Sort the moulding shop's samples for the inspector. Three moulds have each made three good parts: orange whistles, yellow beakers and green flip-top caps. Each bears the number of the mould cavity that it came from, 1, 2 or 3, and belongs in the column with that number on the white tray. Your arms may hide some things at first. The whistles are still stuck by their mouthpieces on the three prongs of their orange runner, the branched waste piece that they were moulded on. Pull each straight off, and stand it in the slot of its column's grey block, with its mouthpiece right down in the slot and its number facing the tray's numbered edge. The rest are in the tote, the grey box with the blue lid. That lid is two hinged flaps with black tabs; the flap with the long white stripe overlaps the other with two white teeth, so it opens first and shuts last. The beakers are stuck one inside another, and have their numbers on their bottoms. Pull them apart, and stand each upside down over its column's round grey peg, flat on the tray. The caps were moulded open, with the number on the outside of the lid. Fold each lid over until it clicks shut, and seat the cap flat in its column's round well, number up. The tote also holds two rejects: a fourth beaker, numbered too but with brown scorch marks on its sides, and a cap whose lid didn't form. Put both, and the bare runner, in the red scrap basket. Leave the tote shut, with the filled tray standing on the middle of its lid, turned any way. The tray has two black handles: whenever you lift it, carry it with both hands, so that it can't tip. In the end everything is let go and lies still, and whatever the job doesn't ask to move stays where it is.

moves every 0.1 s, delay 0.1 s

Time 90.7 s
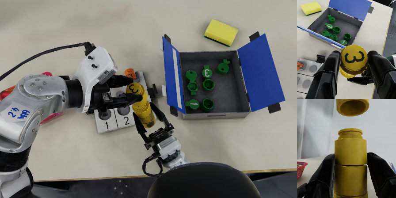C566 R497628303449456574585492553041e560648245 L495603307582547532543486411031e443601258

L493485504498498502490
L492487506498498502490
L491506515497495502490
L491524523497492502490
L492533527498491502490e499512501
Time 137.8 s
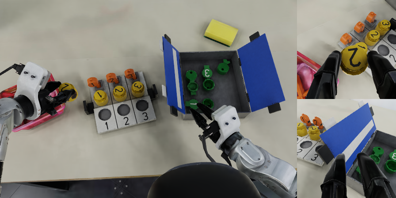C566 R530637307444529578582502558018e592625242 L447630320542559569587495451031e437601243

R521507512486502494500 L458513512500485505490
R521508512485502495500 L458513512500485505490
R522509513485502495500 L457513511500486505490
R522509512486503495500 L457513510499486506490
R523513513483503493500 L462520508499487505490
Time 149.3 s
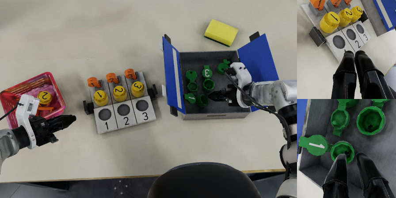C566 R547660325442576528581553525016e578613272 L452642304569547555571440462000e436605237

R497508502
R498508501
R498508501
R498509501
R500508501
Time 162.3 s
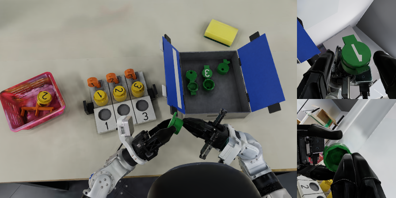C566 R520624293411462526545442568004e577641243 L517628295574450545482421441047e463646231

L503498499500500499460
L503498499500500499460
L502499499500500500466
L502499499500501500466
L502499499500501500466
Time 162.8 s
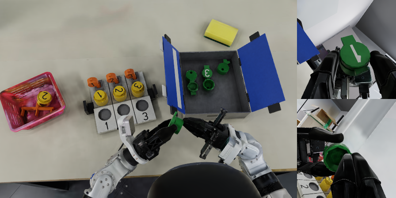C566 R520623293411462526545443568004e577641243 L517627295573449545482421441036e463646231

L502500499
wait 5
R499500500500500499514
R499500500500500499513
R499501500500500499509
R500502501 L497499501
R500502501 L497499501
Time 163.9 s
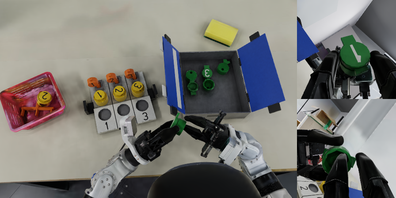C566 R520623292411461526545442568016e577641243 L519627295574449544481421442036e463647231

R500502501 L498499501
R500501501 L498499501
hold
R508501498
R515503494
R520502493499501502500
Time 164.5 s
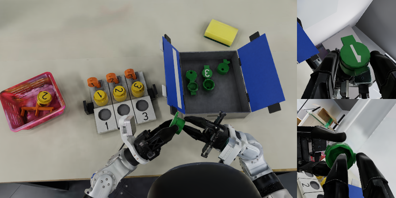C566 R522625292410464526543442569016e579641242 L518627295574449545481421441036e463646231

R521500494499502503500
R518502503493507503500 L492505504499495507490
R516503510488511503500 L485510508499491514490
R514504516484513503500 L480512511499488519490
R512505517483514503500 L479511512499488520490
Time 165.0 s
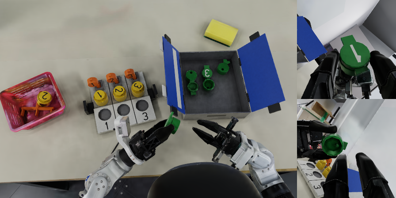C566 R528627292414466538550450571016e582639237 L514629296576458550493419442036e460645230

R512507518482514503500 L478512512499488520490
R512507518482515502500 L478512513499488520490
R512507519482514502500 L478513513499487521490
R512507519482515503500 L477513513499487521490
R513508519482515503500 L476512513499487521490
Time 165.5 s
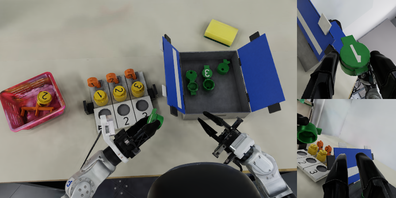C566 R533632300425480563566471569016e585636231 L504635300575483564528420447036e454641227

R513509518482515503500 L476512514500487521490
R512510519482514503500 L475513513500487521490
R512510519481514503500 L475514513499487521490
R512511519481515502500 L474513513499486522490
R512510518482515502500 L474513513499486522490
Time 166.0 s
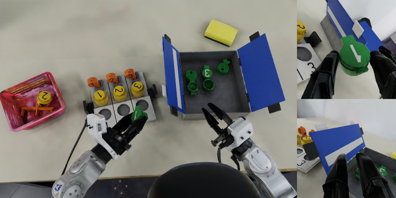C566 R537637308441499581580490559016e587634231 L493640304564507577560432457036e449637225

R511510518482514502500 L474513513499487522490
R511511518481514503500 L473514513499487522490
R511511517481514503500e497504518 L473513513499487522490
R511512516481514502500 L472512514500486522490
R511512516481514502500 L472512514499486522490
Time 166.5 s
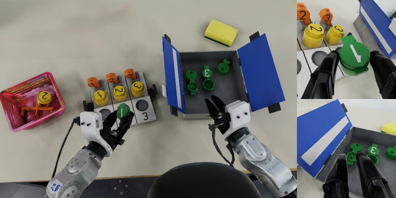C566 R541642317459523588591506540016e587634238 L482645308543527586584453473036e447634226

R511512516481514502500 L473513513499487522490
R511514515480515503500 L473513512499487523490
R511514514480515502500 L472513512499487523490
R511513514480514502500 L473515511498487522490
R511512513481514502500 L473517511498488521490
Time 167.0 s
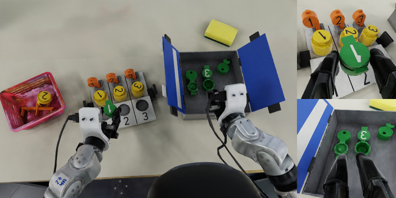C566 R544647324478548585597515517016e583635250 L472649312517539590598481490036e446634230

R510512512481515503500 L479523508499491515490
R509511512481514503500 L484527505500493510490
R507507508487509502500 L489518504501496506490
R507506507487510502500 L492507503501498504490
R506506508485512503500 L494501502501498503490
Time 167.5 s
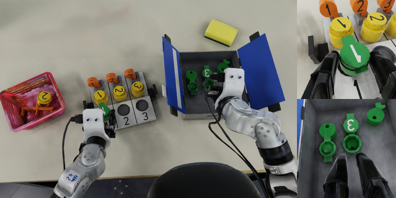C566 R548652329493568573599516494016e576633261 L467658313503543590600496499036e448636232

R505505511483513504500 L494499502501498502490
R506507509482513503500 L494499502
R504506505487509502500e483494517 L495499502
R502504504488508502500e482494516 L495499502
R504501506489509502500 L496499502
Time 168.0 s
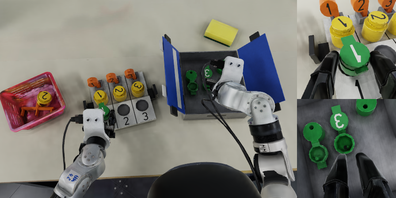C566 R549655332502583555596514474016e570628270 L467658314502543590600497499036e448636232

R508499508490510500500 L497499501
R505502506489509501500 L498499501
R504502506489509501500 L499498501
R504501507489510501500
R502501505493506500500
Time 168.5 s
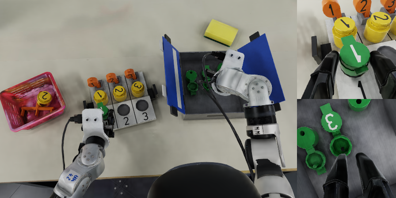C566 R552657335508592537590509458016e564623276 L466658314501543590600498500036e448636232

R501500502497503500500
R499497502
R497494504
R497494504
R497494504
R497495503
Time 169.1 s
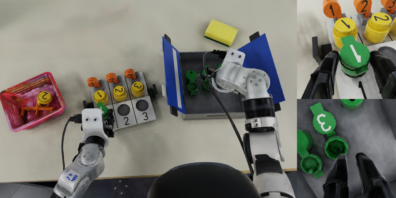C566 R553658335510594533589507455016e562620278 L466658314501543590600498500036e448636232

R498496502
R499497502
R499498501
hold
hold
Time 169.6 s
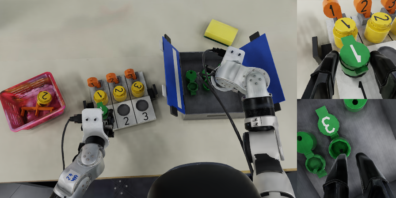C566 R552656336510593535589508455016e562619278 L466658314501543590600498500036e448636232

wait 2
R501509501 L501502499502501500490
R502517502 L503505499504501500490
R503521502 L502505499504501500490
R503521502 L502506498
R502517502 L501507499
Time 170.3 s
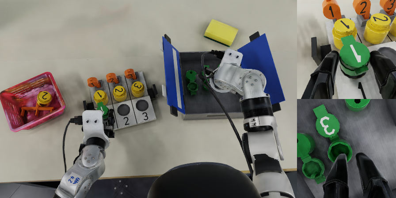C566 R552662337509593535589508455016e562619278 L466658314501539592600498500036e449637231

R502514501 L501509499
R501507502 L501513498
R501502502 L501513498
L501511498
L501507498
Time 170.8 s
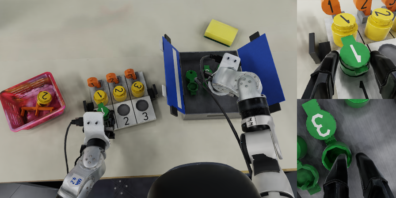C566 R552666337509594534589507455016e561619278 L466660314501538592600498499036e450638230

R500498501500500500484 L500507497
R500498501500500500484 L501505497
R500499500500500500495 L501505497
R500500500500500500495 L501504498
R500499500500500500495 L500504498
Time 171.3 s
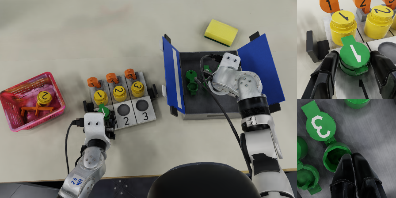C566 R552665337509594534589508455005e561619279 L466661314502538592600498499036e450638230

L500503498
L500503498
L500502499
hold
R500494500
R500489500
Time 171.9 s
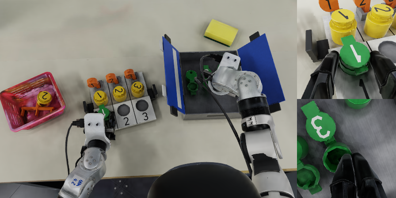C566 R552665337510594534589507455005e561619279 L466662314502539592600498499036e450638230

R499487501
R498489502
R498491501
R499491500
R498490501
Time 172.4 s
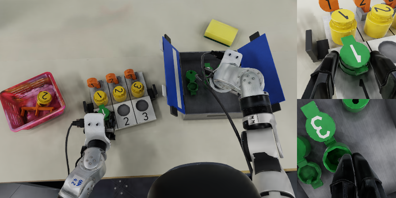C566 R553661337511594534589506455005e561618279 L466662314502539592600498499036e450638230

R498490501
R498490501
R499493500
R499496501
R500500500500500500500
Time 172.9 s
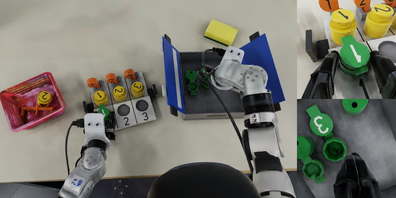C566 R553658337511593534589506455000e561617279 L466662314502539592600498499036e450638230

R500500500
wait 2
R499501501501497500514 L500500500500500500514
R497502502502495500510 L500500500500500500510
R496503502503493500517 L500500500500500500507
R497504502503493499510 L501495502
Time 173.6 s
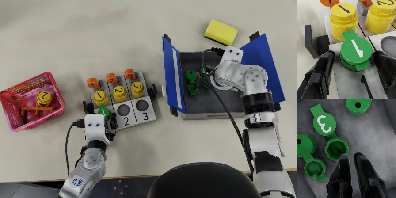C566 R552658338509593535590508458013e561617279 L466663313501541591600499499045e450638230

R500504500502495499506 L501488499
R501503500 L501483497
R501502499 L500484497
R502507500 L500486497
R502511501 L499488496
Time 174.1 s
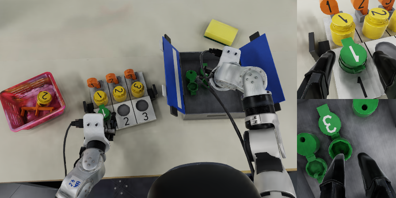C566 R551659338507592539593509463020e562618279 L467659312502539592600498498045e449636229

R502513501 L499488496
R501511502 L499489497
R500508502 L499492499
R501507502 L499495500
R500507502 L499497500
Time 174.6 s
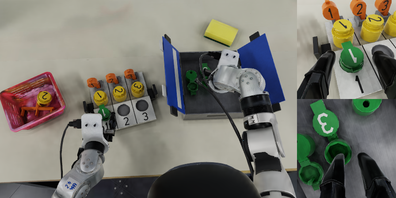C566 R551663339507592538593508463020e561617279 L467655311502539592600498498045e448635228

R500507502 L499498500
R500505502 L499498500
R500503501 L499498500
L499498501
hold
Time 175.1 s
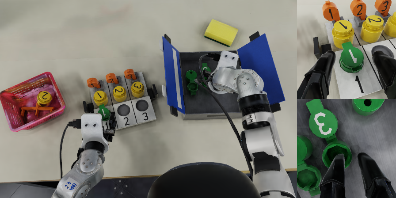C566 R552665339507592538593508463020e561617279 L467655311502539592600498499045e447635228

R499500500500500500479
R499500501500500500480
R500500500500500500493
hold
hold
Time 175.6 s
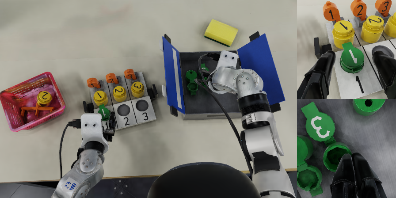C566 R551665339507592538593508463005e560617279 L466655311502539592600498499045e447635228

hold
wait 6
R500489500
R499477500
R496473498504497499496
R491473498509494498496
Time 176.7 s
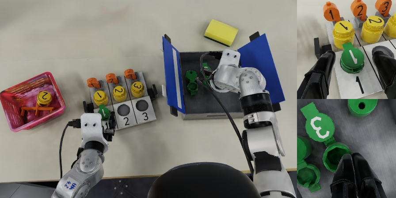C566 R553662339509592538593506463005e562618279 L466655311502539592600498499045e447635228

R489477497514491496496
R489480495516490494496
R488481494518488494496
R487481494519488493496
R488481492520488493496
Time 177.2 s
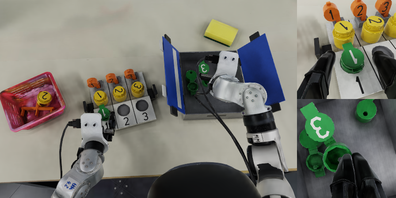C566 R550655336509582556597505477005e567627273 L466655311502539592600498499045e447635228

R489483491520488492496
R490483490520488491496 L504497494498505494491
R489482489520488491496 L507494489496510488491
R489482487520488492496 L511490486494513483486
R489482486520488492496 L513487486495514481490
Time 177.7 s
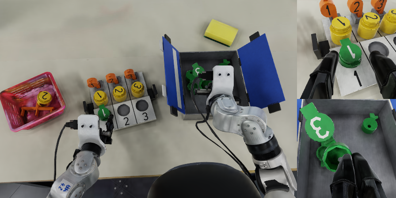C566 R546649330506562578600497495005e573633263 L467655309511542590599491492035e445632226

R489482485520489492496 L513487486495514481486
R489483484520489492496 L512488485494514482490
R489483484520489492496 L511487486494514482487
R489482484520489492496 L510489485493514482491
R488482483520489492496 L509489485493513482486
